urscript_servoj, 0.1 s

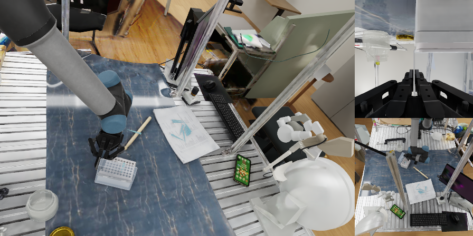R joints -186 -57 110 -80 -160 -26, 426 -140 103, -40 -90 -15, 92 -40 0, 3. Camera 325 -508 782, 46 56 -69, 89 -31 34
servoj([-3.2395, -0.9948, 1.9172, -1.3946, -2.7879, -0.4491])
rq_move(246)

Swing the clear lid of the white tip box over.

rq_move(207)
